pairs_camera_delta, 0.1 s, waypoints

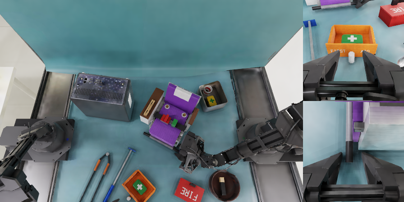R 125 223 827, -56 6 83, 46 -81 37, 32. L -116 395 691, 68 -49 54, 70 64 -30, 39. Camera 860, 0 -42 -91

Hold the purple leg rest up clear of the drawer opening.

R: position x=-4 y=+2 z=-2 rotation rx=+0.0 ry=-0.4 rz=+0.2 grip=-1 | L: position x=+0 y=-1 z=+1 rotation rx=-0.6 ry=-0.3 rz=-0.1 grip=-1
